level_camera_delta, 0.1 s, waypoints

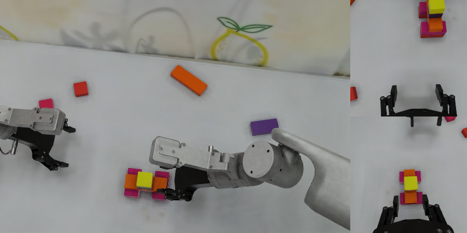R -16 902 192, -67 74 8, 11 0 99, 42. L -233 953 272, 60 79 -7, -12 0 -99, 70. Camera 1023, 0 94 33, 100 0 0

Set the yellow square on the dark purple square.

R518500500500500499501 L500501500500500500501
